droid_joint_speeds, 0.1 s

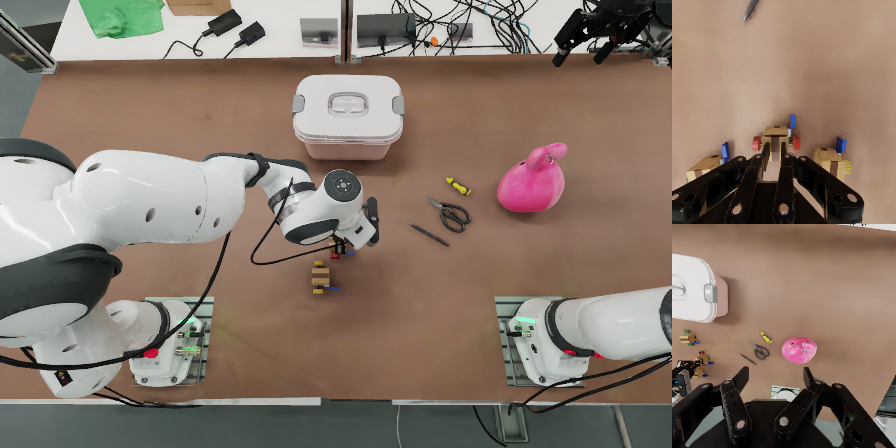R joints 8 -3 -2 -99 2 89 0, 511 -461 428, -13 2 -99, 10 -99 -3, 84. L joints -57 19 -7 -127 4 145 22, 238 39 71, 0 2 -100, -100 0 0, 17. Camera -8 36 932, 32 1 -95, -1 -100 -1

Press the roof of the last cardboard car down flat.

[0.00, 0.00, 0.00, 0.00, 0.00, 0.00, 0.00, 0.00, -0.01, 0.03, 0.00, 0.00, 0.01, 0.03, -0.01, 0.79]
